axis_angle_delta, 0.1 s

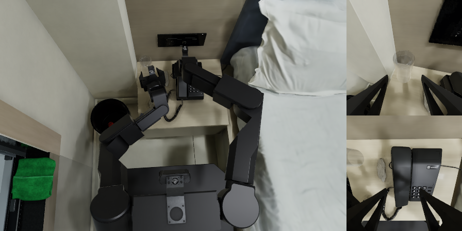R 599 -91 484, 21 1 -98, -1 -100 -1, 72. L 618 74 488, 91 23 -36, 24 -97 0, 72. Camera 50 38 1548, 31 -6 -95, -6 -100 4

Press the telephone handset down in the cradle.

right position: 0.0 0.4 -1.6; rotation: -0.73 0.61 0.33 0.7; gripper: 7.2
left position: 0.0 0.0 0.0; gripper: 7.3
